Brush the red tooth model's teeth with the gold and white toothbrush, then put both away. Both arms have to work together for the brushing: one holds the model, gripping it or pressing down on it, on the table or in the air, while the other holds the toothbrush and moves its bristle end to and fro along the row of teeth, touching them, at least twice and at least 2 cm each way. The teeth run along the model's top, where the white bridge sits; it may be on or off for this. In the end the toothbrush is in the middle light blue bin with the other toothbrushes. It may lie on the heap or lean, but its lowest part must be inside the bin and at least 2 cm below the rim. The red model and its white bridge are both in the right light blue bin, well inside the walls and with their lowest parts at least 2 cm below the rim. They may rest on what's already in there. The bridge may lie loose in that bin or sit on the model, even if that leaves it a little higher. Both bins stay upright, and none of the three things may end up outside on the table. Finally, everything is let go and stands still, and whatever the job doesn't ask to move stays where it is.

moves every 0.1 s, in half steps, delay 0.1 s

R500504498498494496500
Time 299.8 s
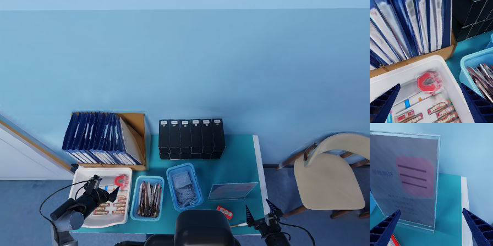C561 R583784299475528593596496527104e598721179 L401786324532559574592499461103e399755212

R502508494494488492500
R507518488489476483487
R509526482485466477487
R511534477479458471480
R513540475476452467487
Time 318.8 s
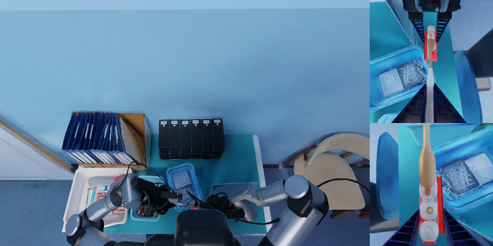C561 R516799292443582506510500600038e596686288 L487775294561579495491500400012e396745268

R496498502
hold
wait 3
L496514498500500500506
L492526498
L492528496
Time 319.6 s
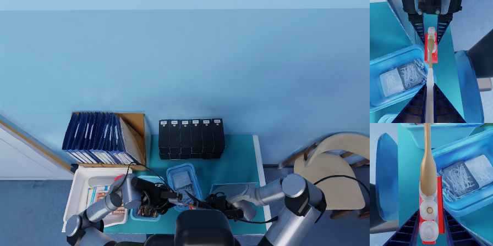C561 R515799293443582506509499600038e594686289 L487777294562579495491501400012e396746268

L496524496
L508514496
L518506495
L530502496
L538502494
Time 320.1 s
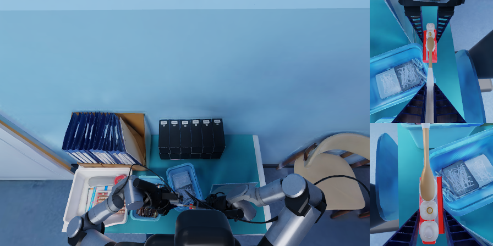C561 R515799293443582506509499600038e594686289 L489781294562579495491500400013e397748266

L534502494
L526502493
L502502498
L484502499
L468502502
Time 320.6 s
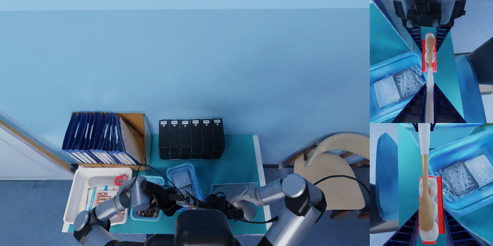C561 R515799293443582506509499600038e594686289 L495781293562579495490501400013e401750270

L460502504
L464502506
L472502505
L494502502
L512502499
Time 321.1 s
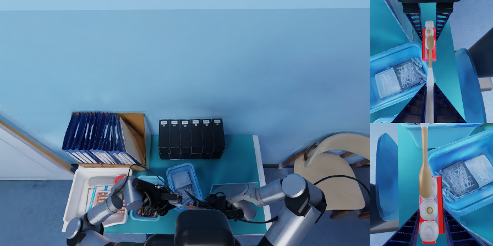C561 R515799293443582506509499600038e594686289 L487782294562579495491501400013e396748265

L530502496
L540502494
L534502494
L524502493
L502502498
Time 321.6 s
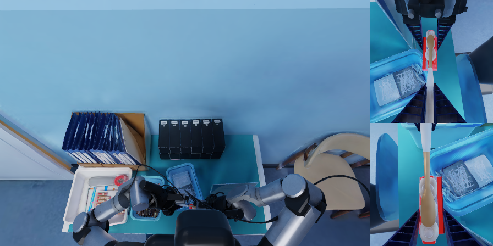C561 R515799293443582506509499600038e594686289 L495782293562578495491501400013e400750269

L486502499
L468502504
L458502504
L462502504
L472502505
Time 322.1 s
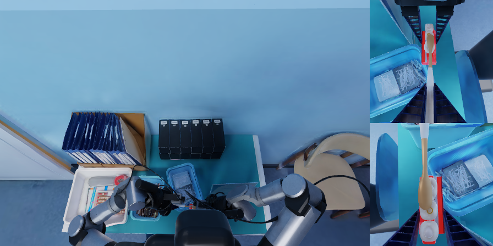C561 R515799293443582506509499600038e594686289 L489783293562579494490501400013e397749266

L496502502
L514502499
L530502496
L538502494
L534502494
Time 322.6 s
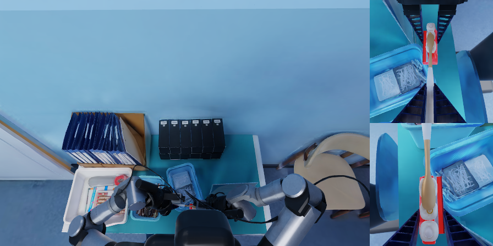C561 R515799293443582506509499600038e594686289 L491783294562579495492501400013e398749266

L526502493
L502502498
L484502499
L468502502e483500475
L460502504e480496469
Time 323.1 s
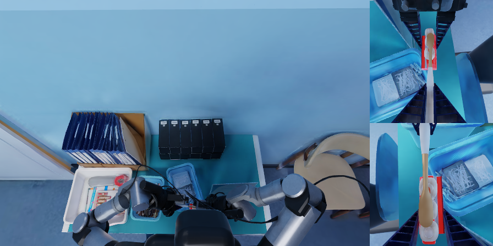C561 R515799293443582506509499600038e594686289 L493784293562579495490501400013e400750268

L462504504
L472504505
L486502503
L494500502
hold
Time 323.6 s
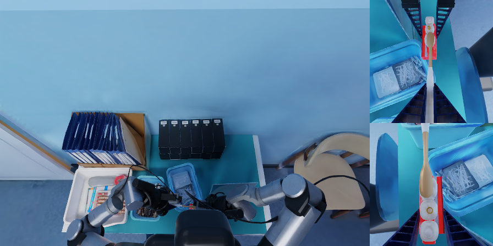C561 R515799293443582506509499600038e594686289 L487784294562579495491500400013e396749263

hold
L496496500
L492492502
L480492505500494500500
L470494508500488500500
R496500504500504500490 L451502514500476500500
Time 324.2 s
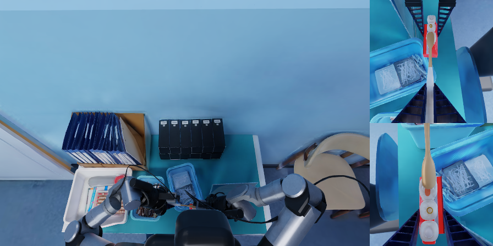C561 R515799293443582506509499600038e594686289 L484783295562579496494500400013e394748260

R492500508500510500490 L439506517500466502500
R483502515500520500490 L425518522498454502500
R475500519498526500490 L417526526498446502500
R465500526498534500490 L413536524498440502500
R458500532500542500490 L417536524500438502500
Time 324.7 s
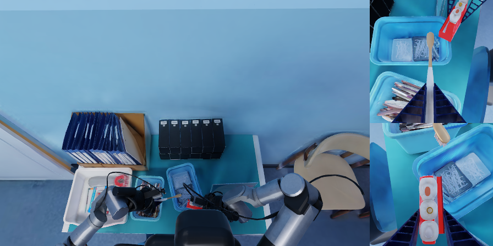C561 R511799297445582516527500596038e593690291 L466787301558579520532500405013e388746241

R456500538500542502490 L425536520498440502500
R454498542500540502490 L433536521498442502500
R459500556502538500490 L447530515500452500500
R461500558502532500490 L459522512500464500500
R471502553502526500490 L474514509498476500500
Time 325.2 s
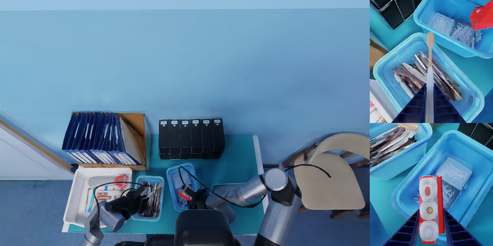C561 R501799308454582534560500580038e582699299 L449796307540580545574501432013e391749222

R476500545502522500490e475526513 L484510505498484500500
R484502531500514500490e490528507 L492506500500492500500
R489502521500508500490 L498504496
R495502512
R500500504
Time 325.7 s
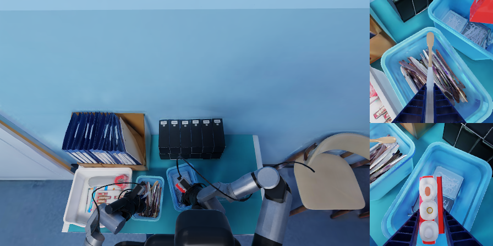C561 R496799316459582540570500571038e577703302 L446797308536580548580500440013e393751219

R502500502
hold
R500510502 L502506500
R502518502 L502514500
R502540502 L502534498
R502556502 L502550496
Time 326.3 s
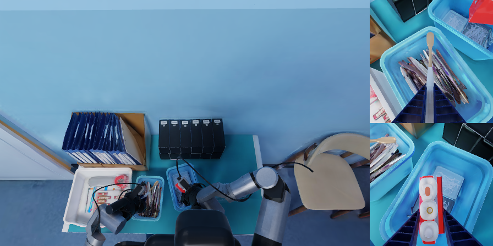C561 R496801317459582541571500571038e576706302 L446799309535580549580501440013e394752218

R504566500e504570500 L502556494
R504566500e508574496 L502556496
R502554500 L500546498
R502542500 L502536496
R502528502 L500524498
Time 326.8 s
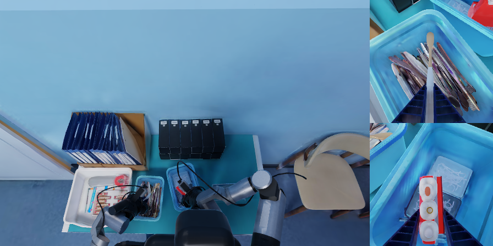C561 R496815316460582541570500571038e577720301 L446811308535580549580501440013e398756216

R500522500 L500520496
R498514502e513540487 L500514498
R500510502 L502510498
R500504502 L502504498
hold
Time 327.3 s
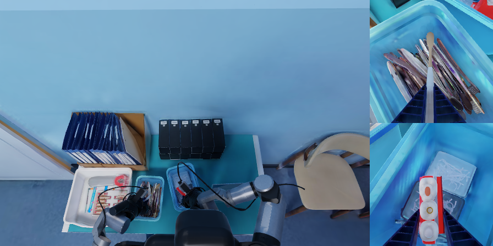C561 R497819316460582540571500571038e580729299 L446815308535580548580501440013e399757215

L500500498500500500514
hold
R500498502500500500514 L500500498498502500511
R500498502500500500512e506514494 L500498500
R500492500500500500510e508512494 L498492502
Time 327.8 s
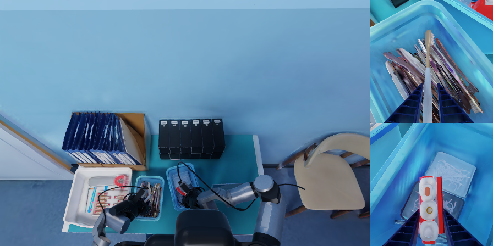C561 R496819317459582541571500571043e580729299 L446815308536580548580500440027e399756215

R504490496 L500488500
R504468496 L498466498
R506448494 L496446496
R506426492 L494428498
R509416488 L496418496
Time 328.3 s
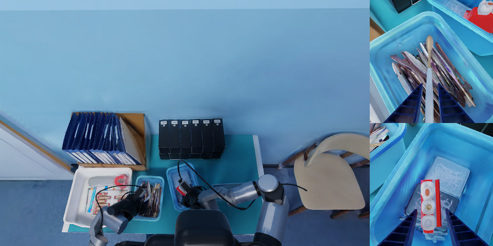C561 R497811316460582541571500570048e583726298 L446807307536580547580499440027e396754216

R506428490 L496428498
R504446492 L496444500
R504472494 L498470500
R502490498 L498490502
R502502498
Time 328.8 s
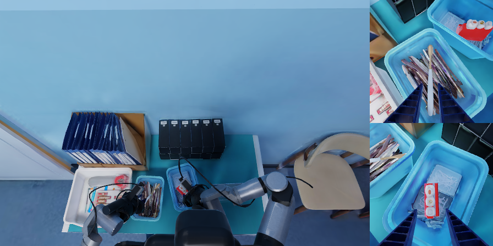C561 R499797315459582541571500571048e585716299 L445793307536580548580500440027e392749219

hold
hold
hold
hold
hold
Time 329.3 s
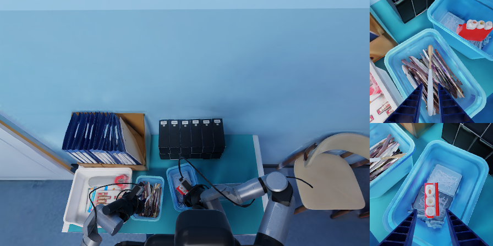C561 R499797314459582541571500571048e585716299 L445793307536580548580500440027e392749219

hold
hold
hold
hold
hold
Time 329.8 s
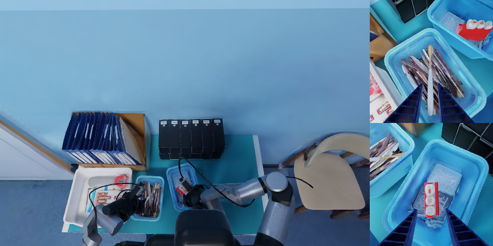C561 R499798314460582541571500571048e585716299 L445793307536580548580500440027e392749219

hold
hold
hold
hold
hold
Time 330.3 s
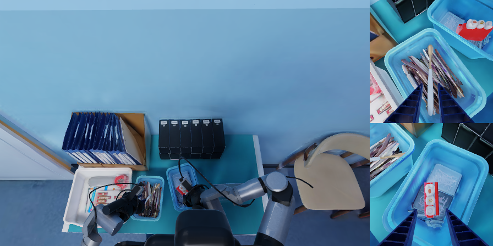C561 R499798314460582541571500571048e585716299 L445793307536580548580500440027e392749219

done
